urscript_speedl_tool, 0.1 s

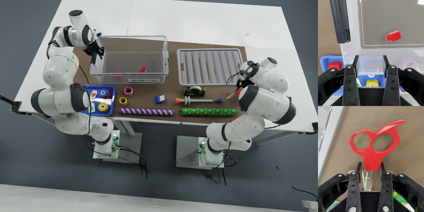R 641 1114 599, -17 98 -10, 54 1 -84, 37. L -421 920 764, 0 100 -1, 100 0 -1, 44. Camera 1171, 1 92 39, 100 -1 0

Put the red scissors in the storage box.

speedl(in_tool([-0.040, -0.034, -0.101, 0.00, 0.00, 0.00]), a=5) # right
rq_move(255) # right
speedl(in_tool([0.000, 0.000, 0.000, 0.00, 0.00, 0.00]), a=5) # left
rq_move(128) # left
